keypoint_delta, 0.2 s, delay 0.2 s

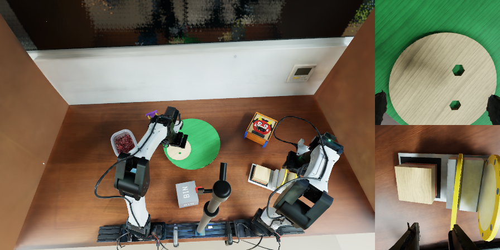R 421 844 333, -18 97 14, 90 22 -37, 23. L -74 884 479, 17 97 16, 96 -12 -24, 91. Camera 1012, -1 83 55, 100 2 0

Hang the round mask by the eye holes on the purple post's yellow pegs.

R432575530382387540358444547 L488497490498496524504497509
